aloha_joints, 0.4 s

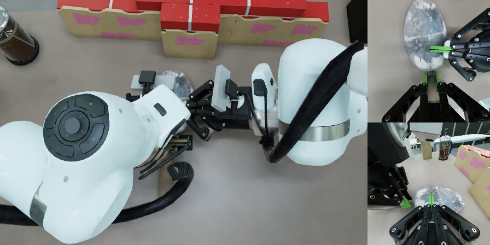R joints 30 18 -2 -128 112 129 -142, 497 20 41, 18 91 -37, 98 -20 -1, 0. L joints -16 4 -24 -136 -5 154 -28, 422 40 34, 12 -20 -97, -9 -98 19, 23. Camera 300 5 650, 27 0 -96, -5 -100 -1
[-0.283, 0.078, -0.426, -2.369, -0.094, 2.681, -0.491, 0.26, 0.527, 0.321, -0.035, -2.231, 1.952, 2.258, -2.485, 0.00]

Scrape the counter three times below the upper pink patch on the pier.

[-0.277, 0.132, -0.410, -2.301, -0.064, 2.659, -0.488, 0.00, 0.514, 0.365, -0.046, -2.179, 1.904, 2.250, -2.451, 0.00]
